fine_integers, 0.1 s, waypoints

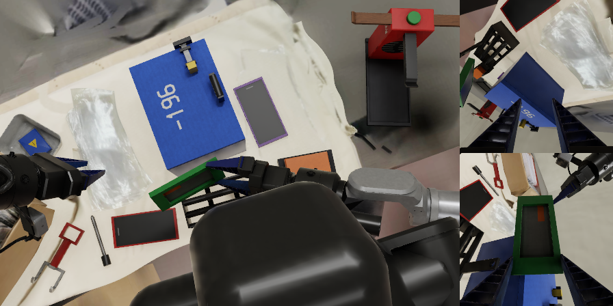R 240 3 197, 42 87 -27, 39 10 92, 70. L 322 228 196, 3 -51 -86, 64 67 -38, 47. Camera 125 9 1110, 16 -5 -99, -30 -95 0
23979,295,19685,9043,22685,18392,6992,32176,22829,19632,9514,26819,-7253,4712

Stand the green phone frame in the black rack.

24005,271,19673,9113,22658,18313,2900,30035,20578,21145,11334,25790,-8188,4080
